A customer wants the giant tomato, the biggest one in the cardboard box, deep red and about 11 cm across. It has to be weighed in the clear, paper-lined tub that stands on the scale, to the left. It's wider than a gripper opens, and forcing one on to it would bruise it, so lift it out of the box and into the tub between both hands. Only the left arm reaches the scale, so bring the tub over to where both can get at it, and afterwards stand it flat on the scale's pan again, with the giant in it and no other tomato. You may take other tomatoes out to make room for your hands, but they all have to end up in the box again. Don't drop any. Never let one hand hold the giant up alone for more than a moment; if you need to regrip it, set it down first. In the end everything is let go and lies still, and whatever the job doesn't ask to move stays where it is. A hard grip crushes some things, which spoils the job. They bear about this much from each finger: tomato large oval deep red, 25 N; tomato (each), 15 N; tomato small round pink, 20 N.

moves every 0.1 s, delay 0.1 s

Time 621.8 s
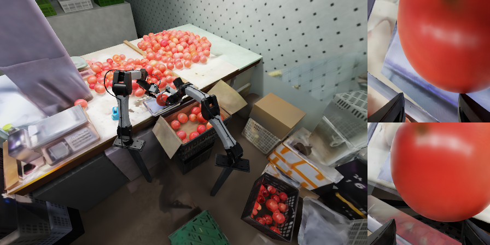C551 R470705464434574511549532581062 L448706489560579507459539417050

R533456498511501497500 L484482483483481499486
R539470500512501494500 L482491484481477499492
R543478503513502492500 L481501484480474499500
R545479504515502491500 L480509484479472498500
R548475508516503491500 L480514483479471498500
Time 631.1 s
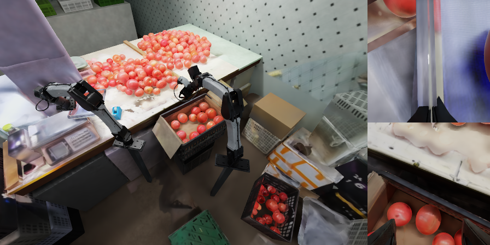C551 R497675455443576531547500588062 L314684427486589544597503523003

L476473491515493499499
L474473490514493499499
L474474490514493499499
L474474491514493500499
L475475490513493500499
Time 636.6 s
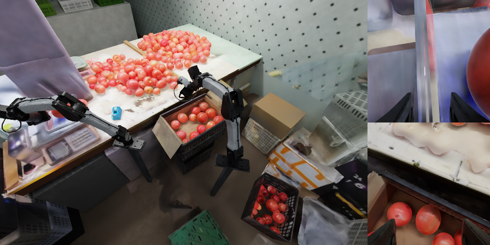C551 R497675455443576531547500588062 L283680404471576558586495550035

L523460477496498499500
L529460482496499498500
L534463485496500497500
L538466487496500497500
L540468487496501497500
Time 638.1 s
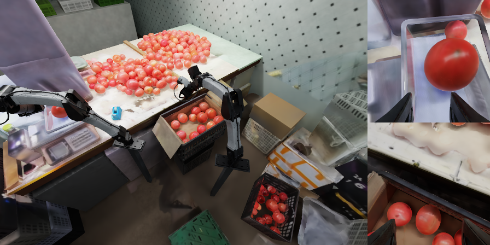C551 R497675455443576531547500588062 L298652399468569565588496547035

L509506489492498496500
L507505491493498497500
L504505493494498498500
L502503494496498499500
L501501496497499500500
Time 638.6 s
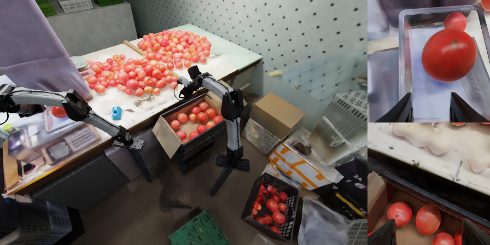C551 R497675455443576531547500588062 L300653397470573561588495548035

hold
hold
hold
hold
hold
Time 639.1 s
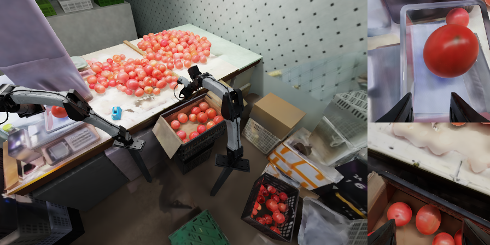C551 R497675455443576531547500588062 L301653396470575559587497549035

hold
hold
hold
hold
hold
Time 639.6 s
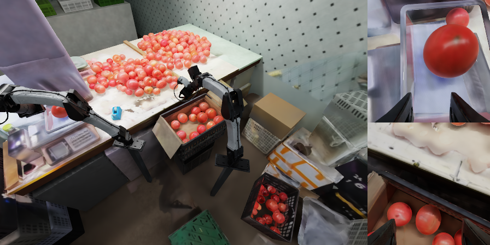C551 R497675455443576531547500588062 L301653396470575559587497549035

hold
hold
hold
hold
hold
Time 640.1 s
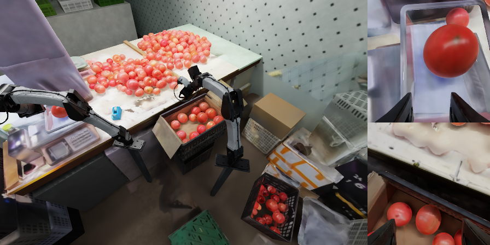C551 R497675455443576531547500588062 L301653396470575559587497549035

done
